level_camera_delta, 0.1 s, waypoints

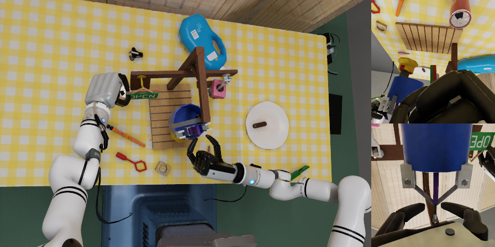R 229 711 33, -28 -7 96, -96 0 -28, 23, tips -7 76 133, -5 123 139, -14 89 85, -32 88 81, -51 93 79. L 30 790 162, 72 69 -2, -9 12 99, 9, tips 13 79 131, 15 114 137, 20 86 84, 37 87 77, 56 94 73. Camera 1032, 25 96 10, 97 -25 0

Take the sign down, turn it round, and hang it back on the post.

R494503513500499500507t500501500i500499500 L499503511499501502491t500500500i500500500
